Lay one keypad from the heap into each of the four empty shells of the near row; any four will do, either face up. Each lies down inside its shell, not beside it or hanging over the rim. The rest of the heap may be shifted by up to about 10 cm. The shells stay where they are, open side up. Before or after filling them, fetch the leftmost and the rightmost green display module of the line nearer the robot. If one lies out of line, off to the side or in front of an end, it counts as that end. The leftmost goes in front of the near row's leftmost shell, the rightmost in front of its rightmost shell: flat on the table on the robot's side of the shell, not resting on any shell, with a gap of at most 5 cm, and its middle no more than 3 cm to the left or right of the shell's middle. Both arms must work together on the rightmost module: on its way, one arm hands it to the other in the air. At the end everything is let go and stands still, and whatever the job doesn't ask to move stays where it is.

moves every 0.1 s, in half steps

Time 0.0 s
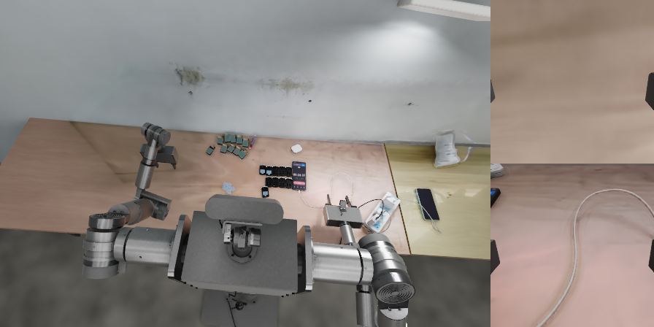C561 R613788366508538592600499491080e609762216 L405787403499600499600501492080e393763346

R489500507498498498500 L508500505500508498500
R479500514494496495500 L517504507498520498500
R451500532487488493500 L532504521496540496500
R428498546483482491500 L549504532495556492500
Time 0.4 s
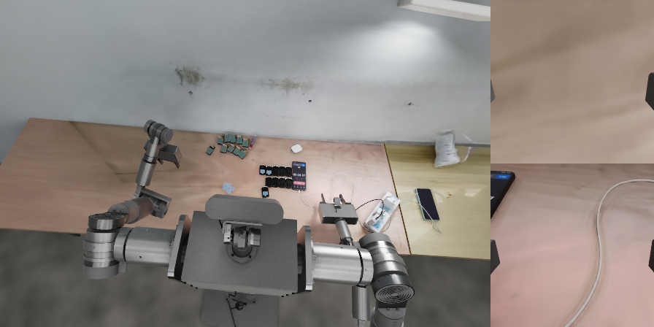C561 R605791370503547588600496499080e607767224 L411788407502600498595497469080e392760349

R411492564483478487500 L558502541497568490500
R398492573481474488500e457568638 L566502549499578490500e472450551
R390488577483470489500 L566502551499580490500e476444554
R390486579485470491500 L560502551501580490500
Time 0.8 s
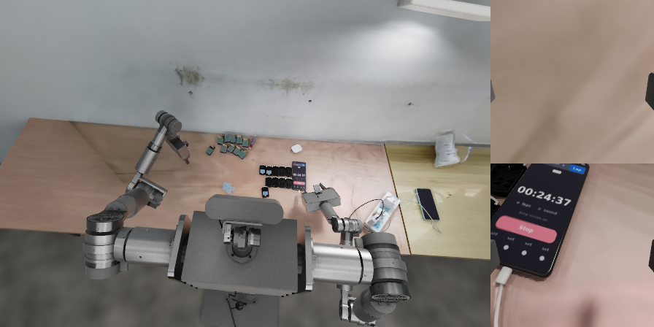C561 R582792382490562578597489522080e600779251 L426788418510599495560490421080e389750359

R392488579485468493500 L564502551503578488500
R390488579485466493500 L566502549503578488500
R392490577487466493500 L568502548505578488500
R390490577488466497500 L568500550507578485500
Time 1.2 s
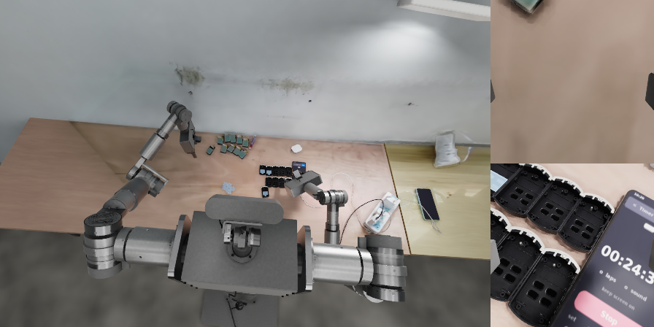C561 R559793396474572564587489547080e594781283 L441788429516598492501492400080e393738369

R392492577490466499500 L564500547507574487500
R390492575492464499500 L562500543507568487500
R390496573490464501500 L552518528505550490500
R390494573492464503500 L540532517503532494500
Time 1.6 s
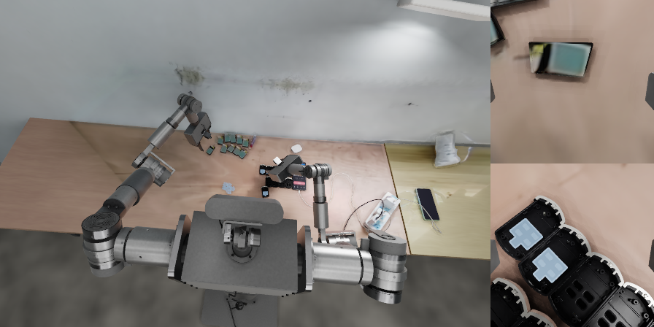C561 R535794410458577548571495571080e587775308 L453790439521597490456501410080e401728376

R392496573494462504500 L522538500500516498500
R390496571494462504500 L511536491
R407508562496472504500 L505524492
R420520553500482504500 L499510492
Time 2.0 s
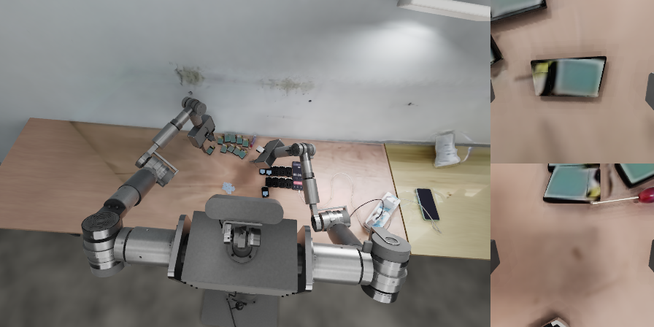C561 R515794423446577534553499585080e581764327 L456795439521597490453501412080e404728376

R449526532500492502500 L498506494
R473526512e500488518 L498506494
R489514507e509494511 L499506494
R502506504 L499506494
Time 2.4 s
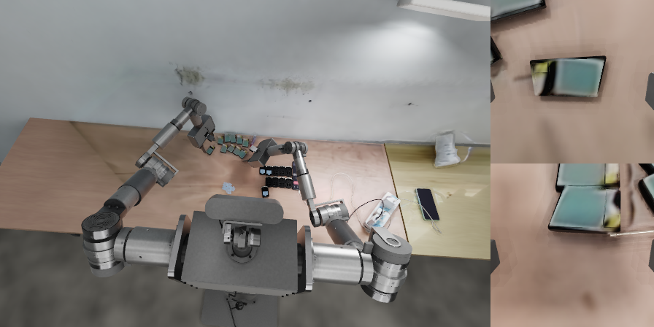C561 R507799426443576531549501587080e579760331 L456795439521597490453501412080e404728376

R504502504 L498504496
R502502502 L498502496
hold
R502502502
hold
R495502506500502500495 L498508502502498500494
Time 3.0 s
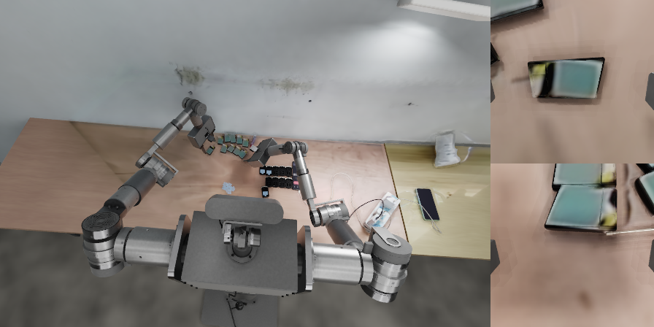C561 R507799427443576531549501587080e579760331 L456795438521597489452501412080e404728376

R489502509500504500495 L494518504502496502494
R475504518500510500489 L494534504500496504492
R462506527500514500490 L496544504502496506494
R460512521500508500493 L502536498
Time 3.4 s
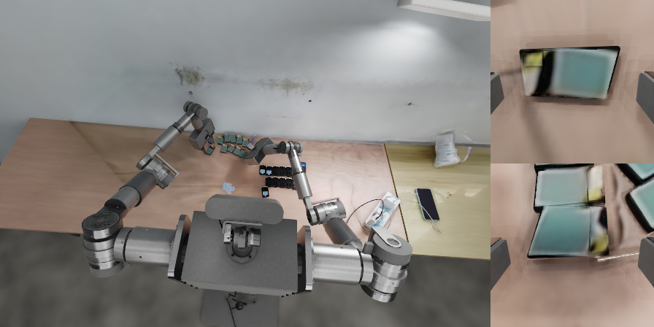C561 R502801432446576536556501583067e575758333 L454802439519598492455501411071e404730375

R465520517500504500495e491484517 L503524494
R479518512e503488516 L504514496
R491514509 L502508498
R494508504 L500502500500500500472
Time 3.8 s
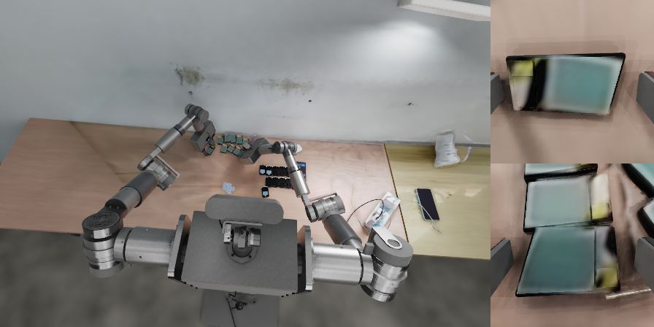C561 R499804434447577537558501582064e574756335 L455805439519598492455501410062e405731374

R496504502 L500500500500500500472
R498502500500500500473 L500502500500500500491
R500500500500500500473 L500500500500500500491
R497500492500500500490e512504503 L500500500500500500491
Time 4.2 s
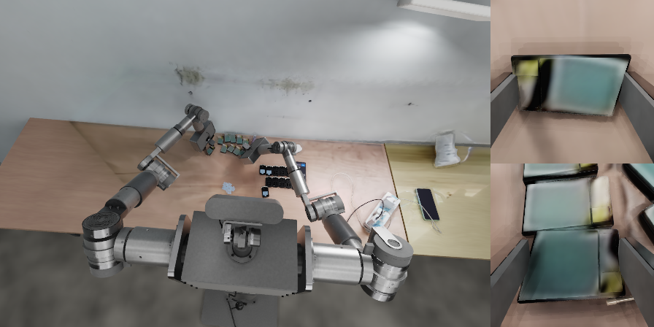C561 R497804434447576537558501582046e574756335 L455805439519598492455501410052e405731374

R493500487500500500491e516508499
R494502480502500498492
R490502473500500498492
R490502475
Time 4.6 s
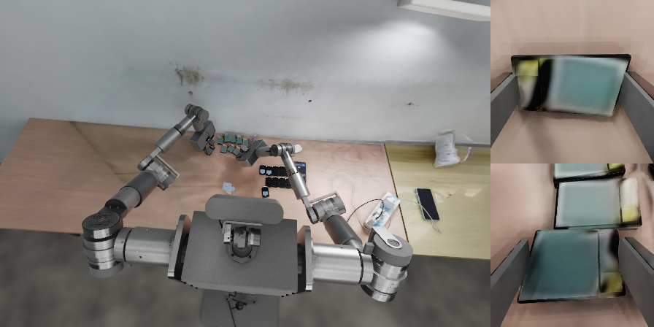C561 R496804430447577537558500582046e576758334 L455805439519598492455501410052e405731374

R492502481
R495500490500500500516
R498502496500500500516e510502501
R500502500500500500505e510502503
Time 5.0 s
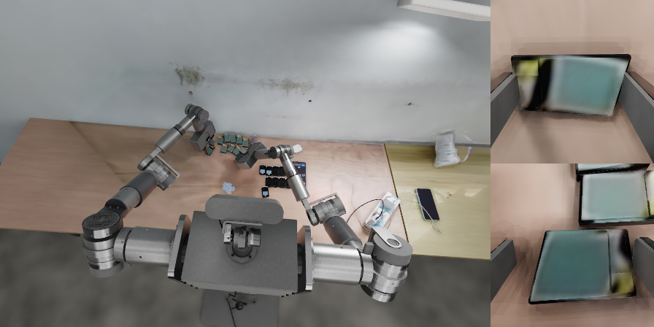C561 R494804427447577536557501582062e576759332 L455805439519598492455501410052e405731374

R504502502
hold
hold
R504502496
R509502491
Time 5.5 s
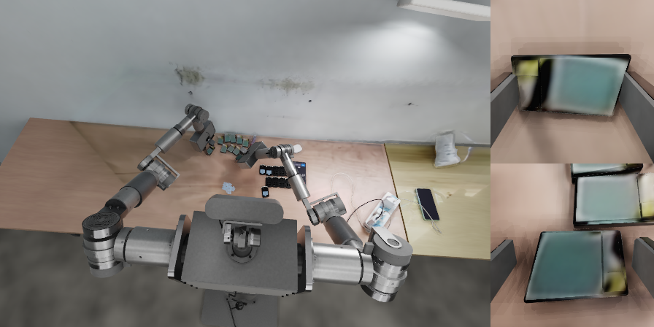C561 R495804428447577537557500582062e577759332 L455805439519598492455501410052e405731374

R513500493
R515506491
R510504495500500500478
R504502498500500500478e514502503
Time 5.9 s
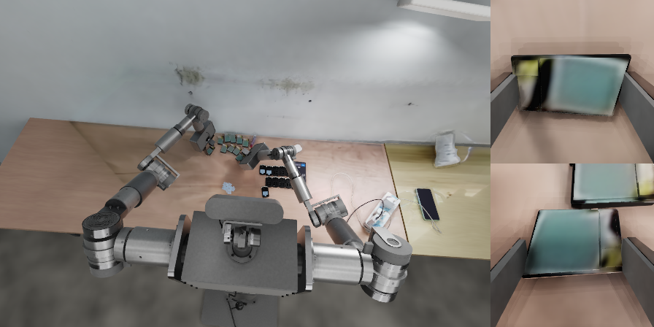C561 R497805426447577537558500582049e579761331 L455805439519598492455501410052e405731374

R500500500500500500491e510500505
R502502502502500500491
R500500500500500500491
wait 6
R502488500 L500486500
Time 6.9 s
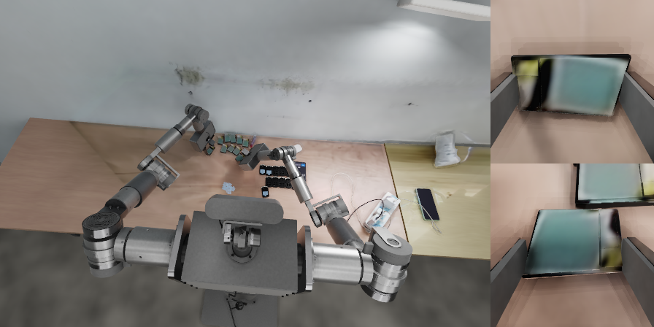C561 R497804425447577536557501582049e580761332 L455805439519598492455501411052e405731374

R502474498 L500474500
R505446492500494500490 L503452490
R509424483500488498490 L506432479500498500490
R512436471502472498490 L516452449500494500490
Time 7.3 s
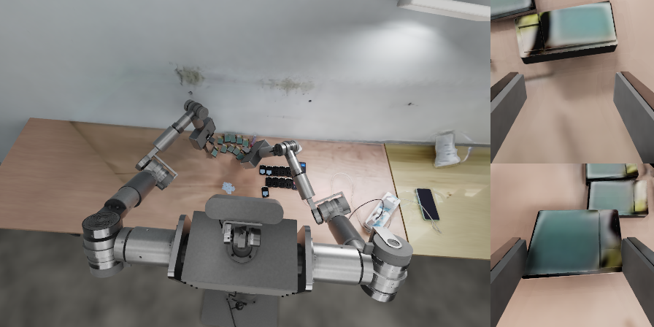C561 R498794421445578531550501587048e582759334 L457794435519598492457501410045e403733373

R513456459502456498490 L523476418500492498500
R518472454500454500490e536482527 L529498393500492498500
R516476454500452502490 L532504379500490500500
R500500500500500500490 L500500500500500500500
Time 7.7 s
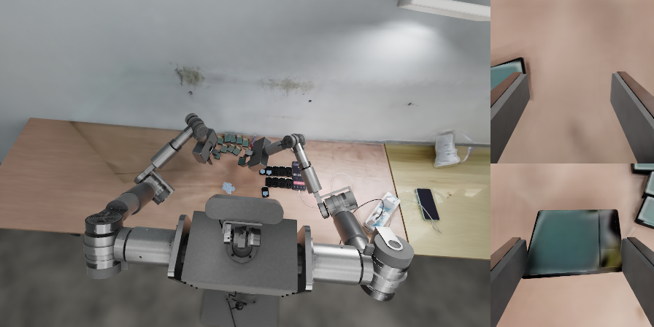C561 R500788412438577512520501598048e588756339 L462792416520598493464501407043e399745365

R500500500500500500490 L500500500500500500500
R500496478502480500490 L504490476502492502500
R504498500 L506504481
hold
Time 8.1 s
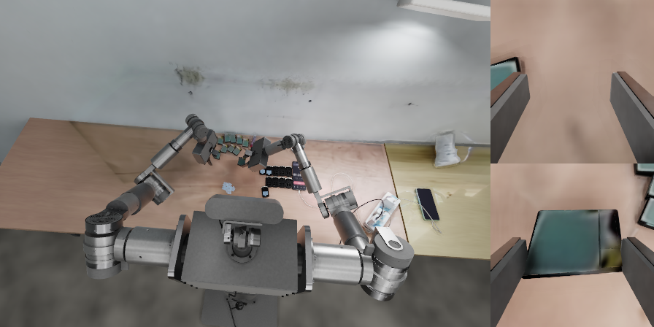C561 R500788411438577511519501598048e588756339 L462792415519598493464500407042e399746365

hold
hold
L501502510500496500505
L502504520500490500505
L504506542500480500514
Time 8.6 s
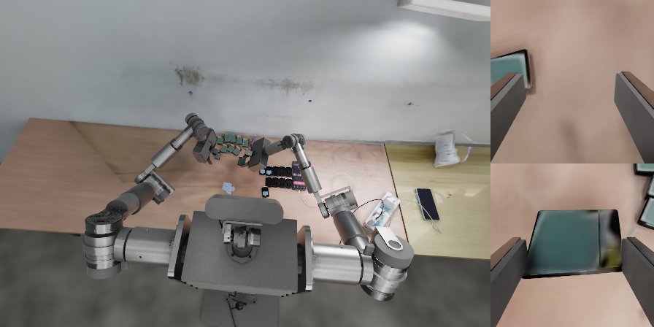C561 R500788411438577511519501598048e588756339 L461793417519598494468500405047e399745365

L507510560500470500512
L507510562500470498513
L507508556498474498510
L505510534498484500500
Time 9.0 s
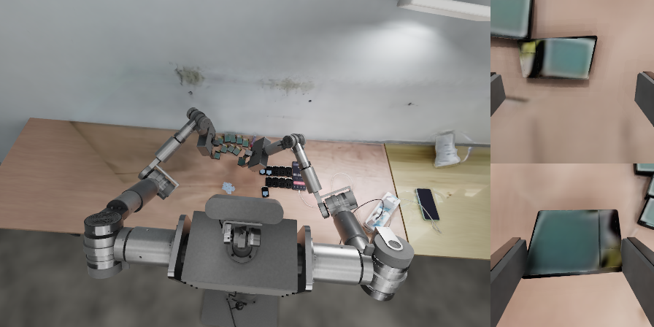C561 R500788411438577511519501598048e588756339 L462796431521598498490500401069e404741368

L507512513
L504508504
hold
hold
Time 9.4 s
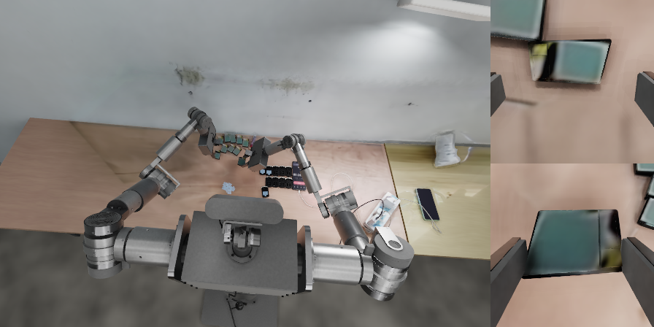C561 R500788411438577511519501598048e588756339 L463797432521598498491500400069e405740369

hold
L500508500
L500516498
L502528498
L504540498
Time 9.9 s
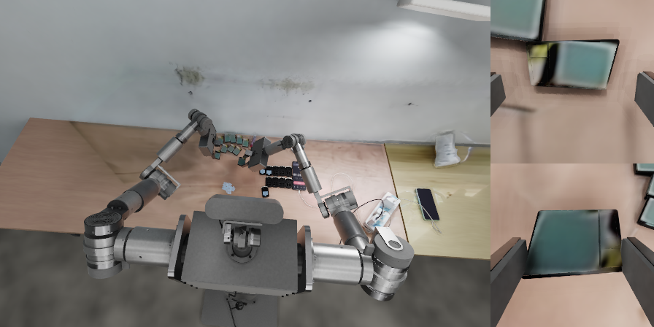C561 R500788411438577511519501598048e588756339 L463801432521598499492500400069e405741368

L504532498
L504522498
L502512498
L502506498
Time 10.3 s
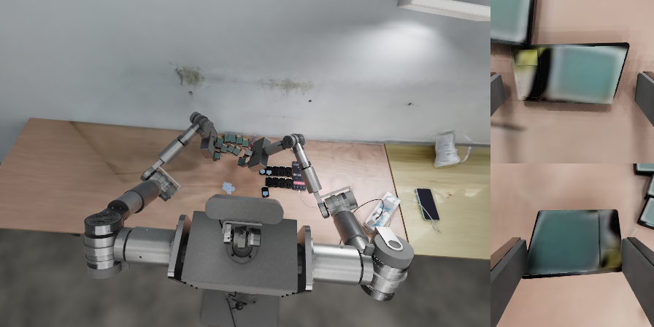C561 R500788411438577511519501598048e588756339 L464805432521598498492500400069e406743367

L500504500500502500472
L500502500500502500472
L500500500500500500491
L500500500500500500491
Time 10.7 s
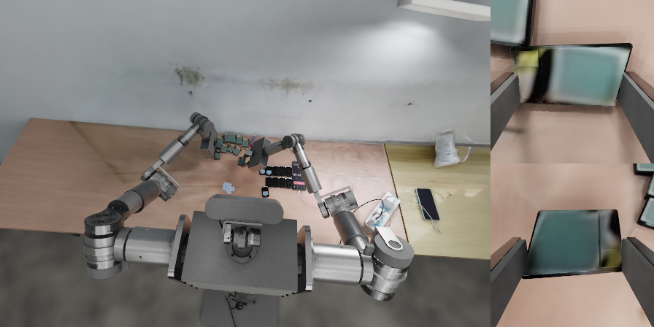C561 R500788411438577511519501598048e588756339 L464805432521598498491500400051e406743367

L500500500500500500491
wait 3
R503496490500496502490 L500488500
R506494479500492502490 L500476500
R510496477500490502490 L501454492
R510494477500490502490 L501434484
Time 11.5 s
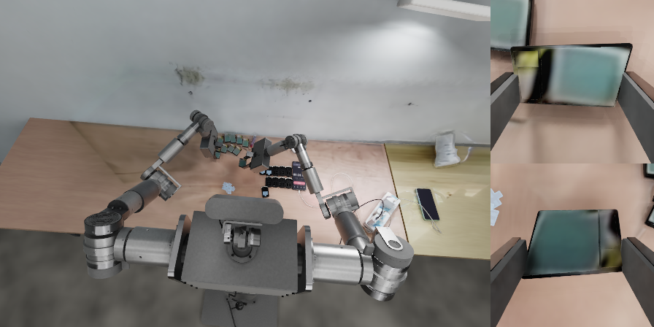C561 R501786408436577509514500599048e589756339 L465800431520598498490500400051e406742368

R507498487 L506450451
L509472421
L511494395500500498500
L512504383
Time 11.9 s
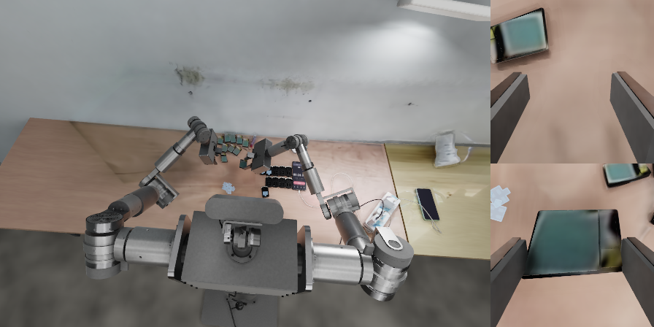C561 R502786407436576508512500599048e590757338 L467792413522598499492501400042e403750362

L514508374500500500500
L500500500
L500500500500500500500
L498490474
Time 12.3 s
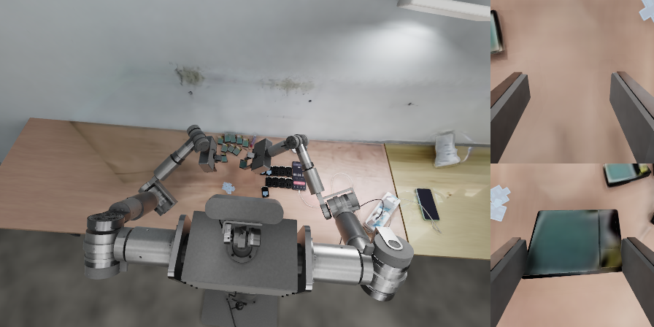C561 R502786407436577508512500599048e590757338 L467792404521598499493501400042e402755357

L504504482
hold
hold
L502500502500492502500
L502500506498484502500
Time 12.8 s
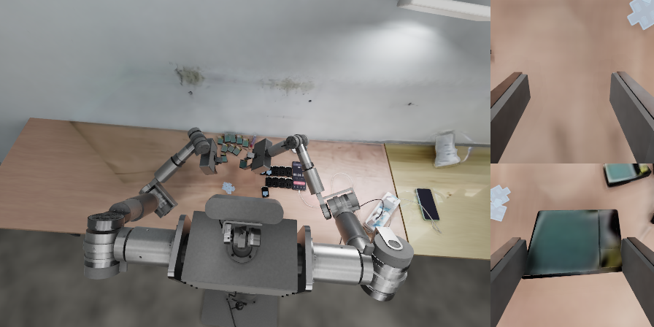C561 R502786407436576508512500599048e590757338 L467792403520598500497501400042e403757356

L507502513496466504500
L508502521497450506500
L514500525497438506500
L516502527495428506500
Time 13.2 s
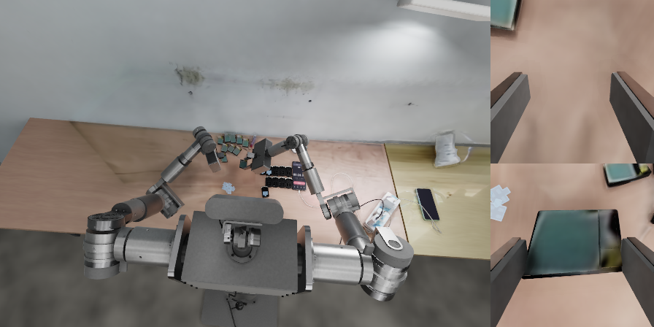C561 R502786407436576508512500599048e590757338 L468793408514599504539498408042e411757355

L518502529496426504500
L518500529498426504500
L518502529500426504504e535486507
L520502528502424502500e527482512
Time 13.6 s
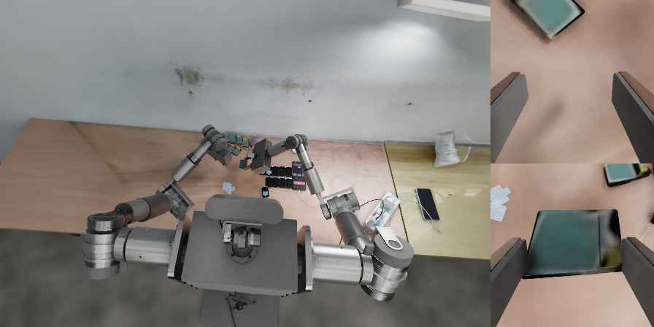C561 R502786407436576508512500599048e590757338 L471793414508599508580499440044e420756355

L513500531504426504500
L515500531504426502500
L518502529504428500500
L518502525506432498500e519480512
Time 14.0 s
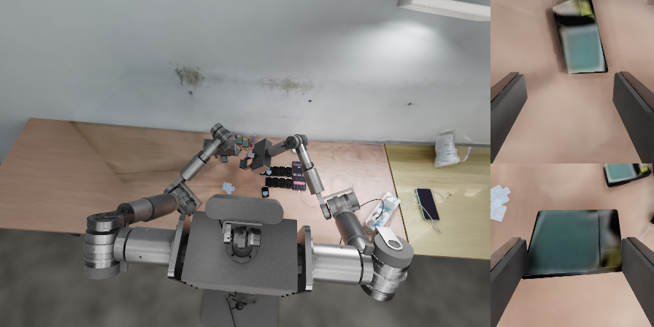C561 R502786407436576508512500599048e590757338 L473794421499599514600502495045e429753354

L516502519506448498500e498482518
L500502520506464501500
L501512512504480500500
L502522506500494500500
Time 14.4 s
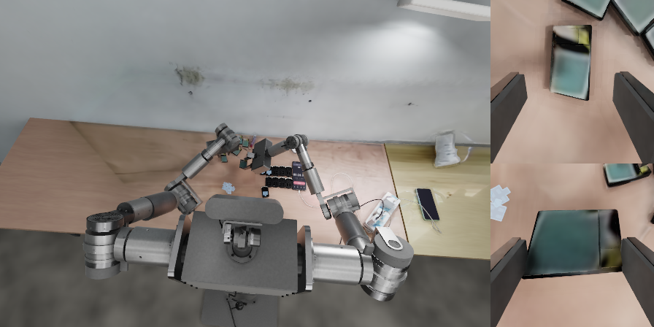C561 R502786407436576508512500599048e590757338 L475796425496598518597500526045e430750356

L500514504e477492516
L500504500e477492516
L490498505
hold
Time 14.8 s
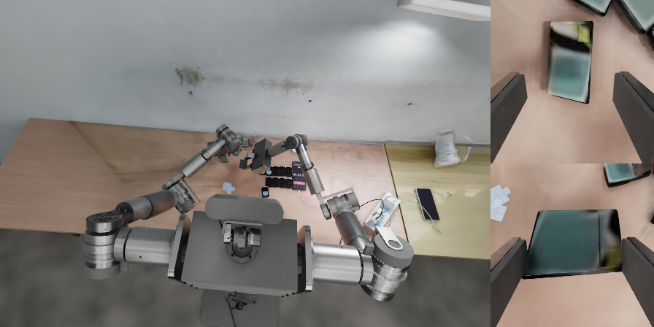C561 R502786407436576508512500599048e590757338 L475797425495598517596500526045e428750358

hold
hold
L500506502500502500505
L499514506500506500505
L495528508500506500500e471498512
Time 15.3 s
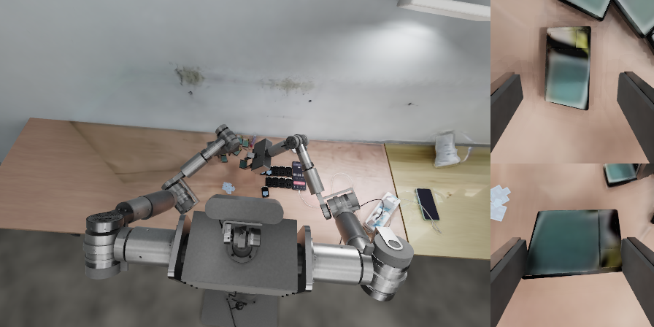C561 R502786407436576508512500599048e590757338 L476799426497598517597499524050e427750358

L493538511500506500500e465496515
L487530511
L492522505
L498514500
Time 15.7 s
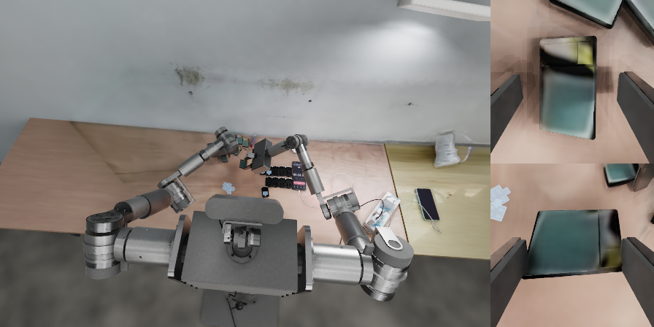C561 R502786407436576508512500599048e590757338 L475804428497598518598499522050e422749360

L498506500e483492511
L500504500500500500471e479488516
L494500504500500502471
L496500502500500500489
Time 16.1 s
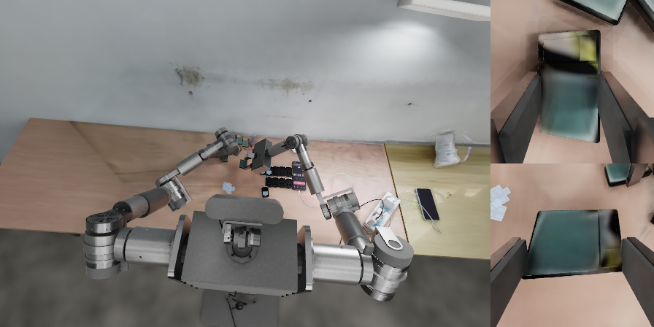C561 R502786407436576508512500599048e590757338 L474806428496598517598500522027e420748362

L500500500500500500494
L498502498500500500494
L500500500500500500494e489494509
L500500500500500500504e491492509
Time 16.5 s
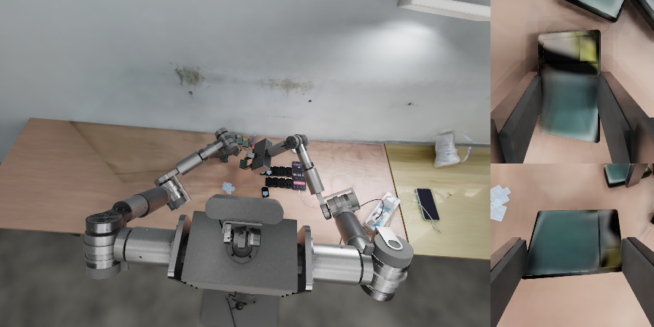C561 R502786407436576508512500599048e590757338 L475806427497598517598499522027e419748362

hold
hold
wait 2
L500484500
L500470498
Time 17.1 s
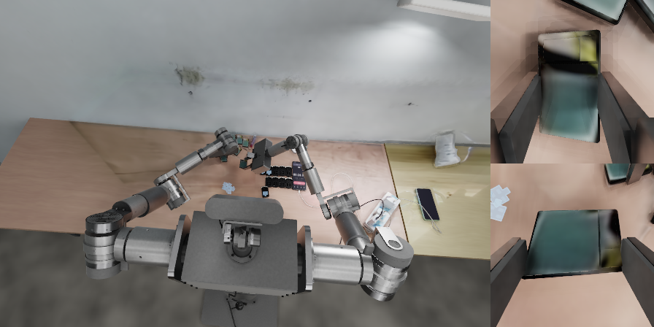C561 R502786407436576508512500599048e590757338 L474804427497598517598500521027e418747363

L502448482500506498500
L505430465500512498500
L510452433499528494500
L516480400497544490500e454536478
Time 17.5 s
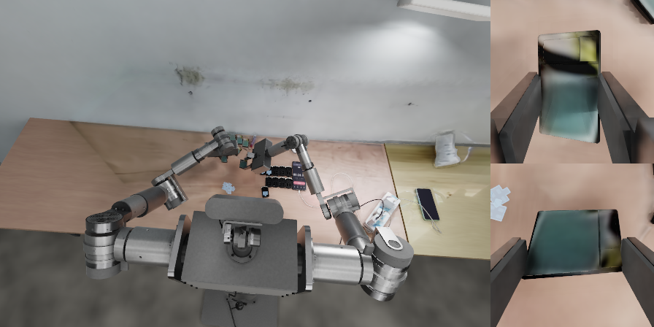C561 R502786407436576508512500599048e590757338 L476792416503599517600496506027e415749362

L514498376495552490500e451550464
L511504371497556490500
L521506368501558488500
L525506367503560486500
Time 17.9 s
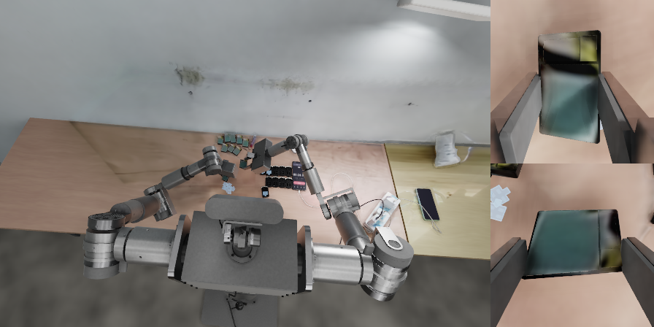C561 R502786407436576508512500599048e590757338 L481792389517598513592489463027e406759354

L545506372505568484500e495554436
L562504380509574483500e514554433
L594502400512576479500
L608502423516576477500
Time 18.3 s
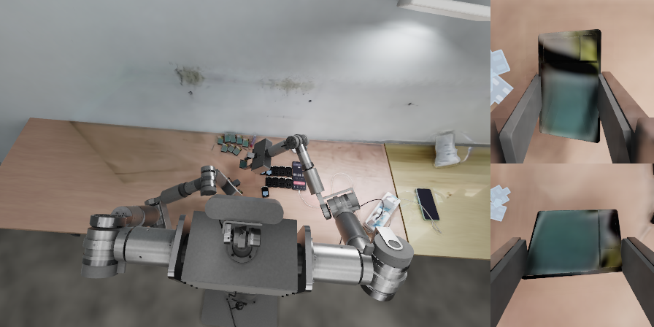C561 R502786407436576508512500599048e590757338 L497792367537593506554484418027e407766344

L616502452520572478500e544514476
L624502472524568478500e562514473
L622502472520556478500
L603508479521548482500
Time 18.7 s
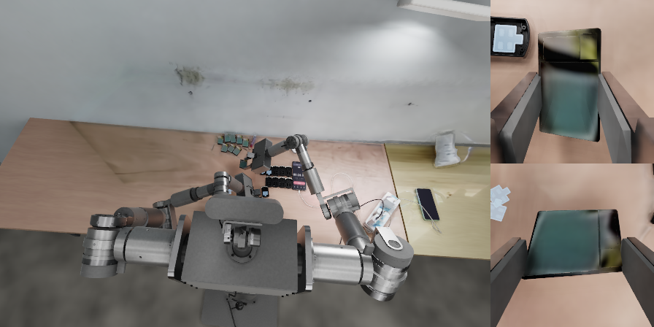C561 R502786407436576508512500599048e590757338 L522793360553585501507497400027e415768341

L563516489513528491500e544512468
L530522496504510498500e542524448
L521510488
L505502494
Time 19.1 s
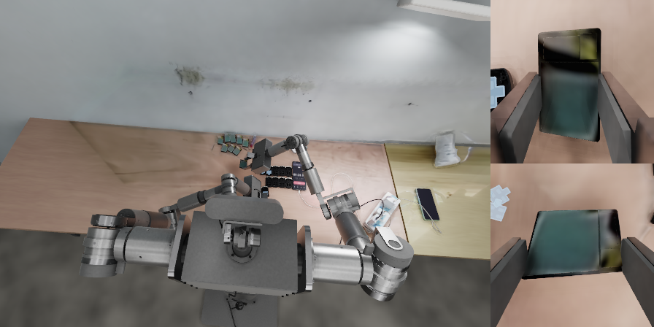C561 R502786407436576508512500599048e590757338 L529796359555584499497500400027e421770336

hold
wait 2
L500504500501500506500
L500506500501500512500
L502510500500500522500e558486497
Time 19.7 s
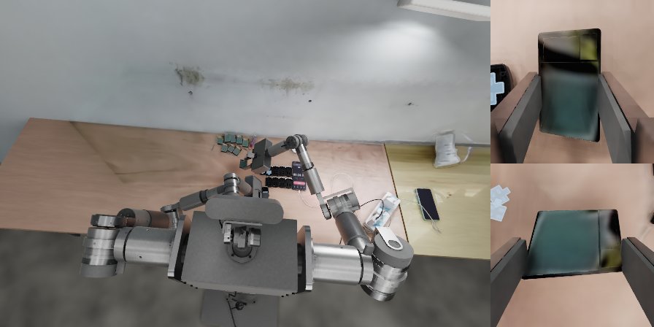C561 R502786407436576508512500599048e590757338 L529797359551586499497500400027e423769337

L502516502501500534500e580476499
L510514497501500534500
L508512499503500536500
L504514502502500528500
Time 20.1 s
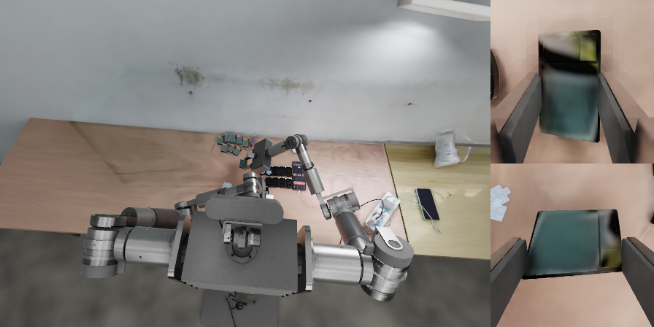C561 R502786407436576508512500599048e590757338 L528802359524597500498500400027e440762339

L506514501502502518500
L502516502501500508500
L502514500
L500508498500500500517
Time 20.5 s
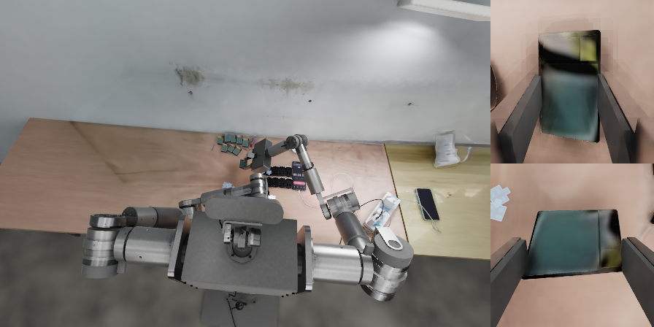C561 R502786407436576508512500599048e590757338 L529804360519598500497501400032e444759340

L500502500500500500517
L500502500500500500505
hold
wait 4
L498484500
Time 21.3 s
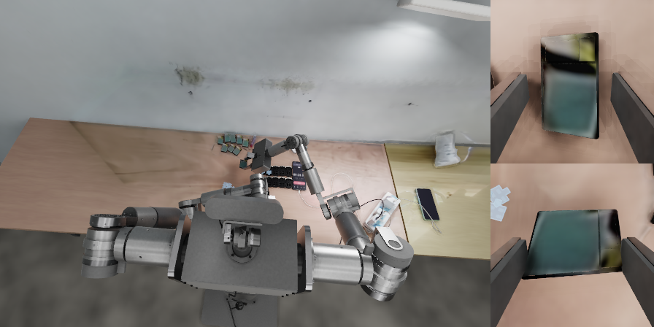C561 R502786407436576508512500599048e590757338 L529805359518598500497501400043e444759340

L494470501
L480448504500500498500
L466426507499500494500
L431440516499502486508
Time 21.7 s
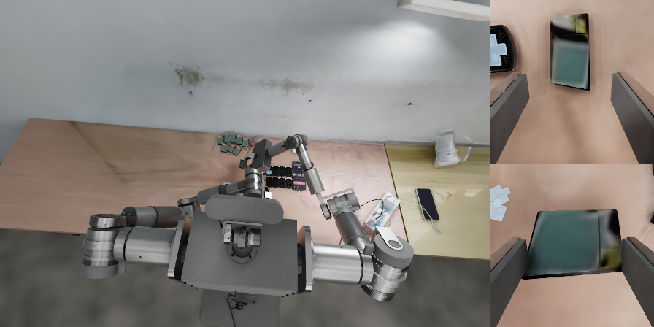C561 R502786407436576508512500599048e590757338 L525795359520598500497500400043e443758341

L398462523498504480508
R499500488 L376476528498504478510
R496500478 L370478529498504476508
R494502452 L371480539498502476508
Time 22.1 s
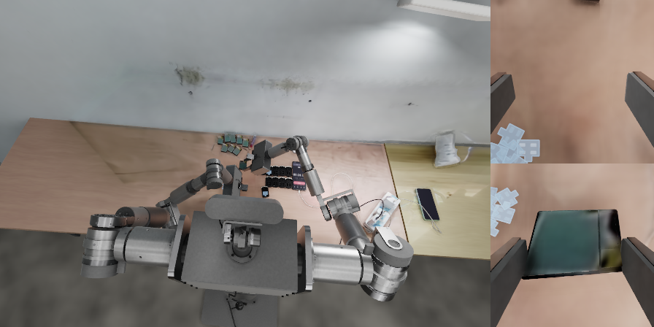C561 R501785403436576508512500599048e591759336 L498786366539592497492500400060e416767342

R490500431 L374478549498502474506
R489504423 L409480566498502476500
R489504423 L441484581498500480500e440494501
R493502442 L486494577499498484500e483492509
